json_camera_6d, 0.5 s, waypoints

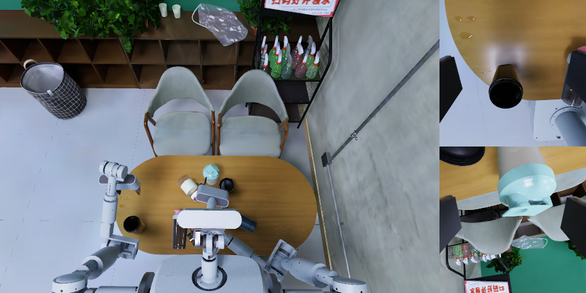R -30 193 1392, 3 -36 93, -96 -26 -6, 88. L -444 220 1271, 0 46 89, 100 0 0, 88. Camera 1526, 0 -46 -89
{"right": {"position": [-0.030, 0.193, 1.392], "rotation": [-0.267, 0.897, 0.352, -0.963, -0.261, -0.065], "gripper": 0.088}, "left": {"position": [-0.444, 0.220, 1.271], "rotation": [-0.001, -0.889, 0.457, 1.000, 0.001, 0.004], "gripper": 0.088}}

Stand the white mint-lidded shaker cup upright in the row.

{"right": {"position": [-0.041, 0.209, 1.478], "rotation": [0.063, 0.857, 0.511, -0.992, 0.112, -0.065], "gripper": 0.088}, "left": {"position": [-0.444, 0.220, 1.271], "rotation": [-0.001, -0.889, 0.457, 1.000, 0.001, 0.004], "gripper": 0.088}}
